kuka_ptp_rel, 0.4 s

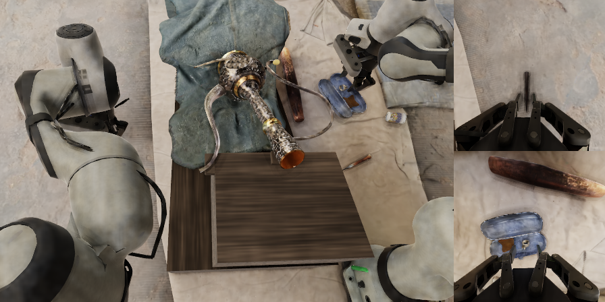R joints 120 -49 -119 -118 -60 130 -71, 570 -487 45, 1 0 -100, 96 30 1, 52. L joints 75 -70 -104 -129 -75 101 -149, 378 245 19, -24 6 -97, 23 97 0, 30. Camera -1 -2 885, 37 -10 -92, -4 -100 9

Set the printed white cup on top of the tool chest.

R: PTP_REL {A1 -10.73, A2 1.62, A3 4.66, A4 -3.50, A5 4.85, A6 -0.48, A7 -0.96}
R: GRIP(52.0)
L: GRIP(29.6)
